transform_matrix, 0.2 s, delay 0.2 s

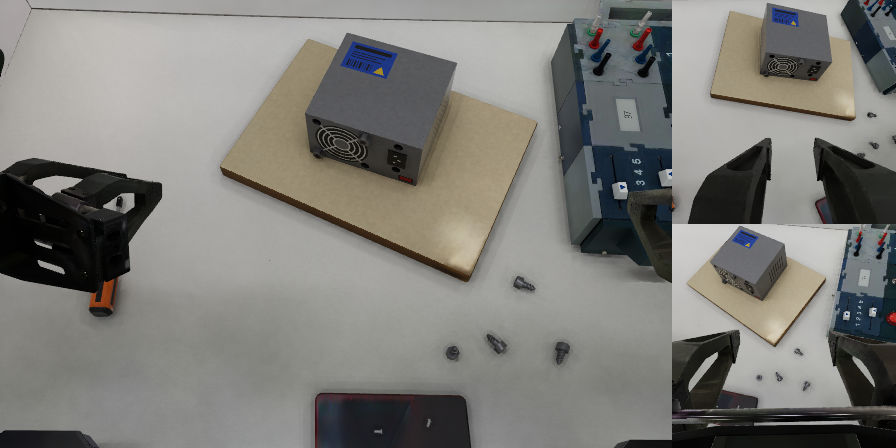R 193 -219 359, 67 20 -72, 18 -98 -11, 71. L 225 164 322, 64 -41 -65, -37 -91 21, 28. Camera 22 -6 677, 44 4 -89, 2 -100 -4
right matrix: 0.721 0.183 0.669 0.193 0.060 -0.977 0.202 -0.219 0.691 -0.106 -0.716 0.359; gripper: 0.071
left matrix: 0.676 -0.370 0.637 0.225 -0.109 -0.906 -0.409 0.164 0.729 0.207 -0.653 0.322; gripper: 0.028

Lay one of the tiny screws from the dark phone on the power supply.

right matrix: 0.831 0.056 0.554 0.244 -0.044 -0.985 0.166 -0.192 0.555 -0.163 -0.816 0.341
left matrix: 0.796 -0.384 0.468 0.232 -0.173 -0.885 -0.432 0.107 0.580 0.263 -0.771 0.302
